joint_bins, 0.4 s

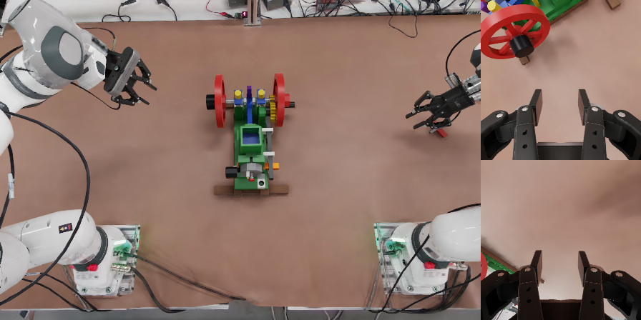R joints -1 11 -20 -135 38 114 -5, 408 -555 114, -15 61 -78, -69 -63 -36, 42. L joints 16 -21 -28 -139 -41 118 131, 423 320 300, -1 -42 -91, -86 47 -21, 43. Camera -47 30 1042, 33 2 -94, -1 -100 -3

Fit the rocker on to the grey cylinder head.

125 140 120 146 109 131 153 121 128 128 128 128 128 128 128 125
